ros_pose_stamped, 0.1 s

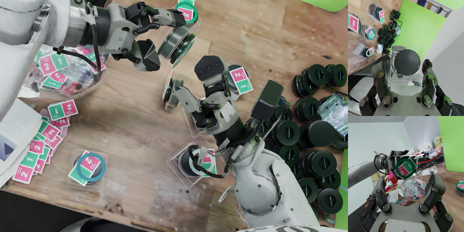R 393 -21 261, 75 58 32, 66 -62 -42, 109. L 439 21 277, 0 -97 -26, 34 -24 91, 78. Camera 148 201 861, 25 -28 -92, -8 -96 27
right_pose: {position: {x: 0.3928, y: -0.0214, z: 0.2606}, orientation: {x: -0.582, y: -0.060, z: -0.687, w: 0.431}}
right_gripper: {position: 0.1093}
left_pose: {position: {x: 0.4394, y: 0.0214, z: 0.2770}, orientation: {x: 0.780, y: 0.137, z: -0.104, w: 0.601}}
left_gripper: {position: 0.0778}

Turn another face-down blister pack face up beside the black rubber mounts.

right_pose: {position: {x: 0.3975, y: -0.0169, z: 0.2635}, orientation: {x: -0.578, y: -0.059, z: -0.689, w: 0.432}}
right_gripper: {position: 0.1099}
left_pose: {position: {x: 0.4395, y: 0.0213, z: 0.2772}, orientation: {x: 0.780, y: 0.137, z: -0.103, w: 0.601}}
left_gripper: {position: 0.0372}
